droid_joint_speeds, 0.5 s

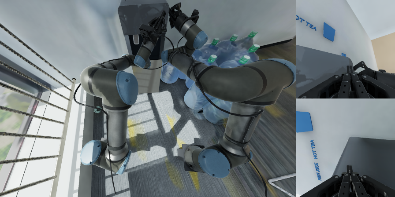R joints -69 -126 -72 31 105 87, 818 -77 854, 80 56 20, 23 3 -97, 0. L joints -101 -131 -75 60 72 -12, 726 -43 862, 69 -46 56, -55 -84 0, 0. Camera 53 -8 1061, 48 7 -87, 7 -100 -4

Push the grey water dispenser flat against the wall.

[0.01, -0.02, 0.05, -0.04, -0.01, -0.01, 1.00, 0.01, 0.00, 0.02, -0.02, 0.00, -0.02, 1.00]
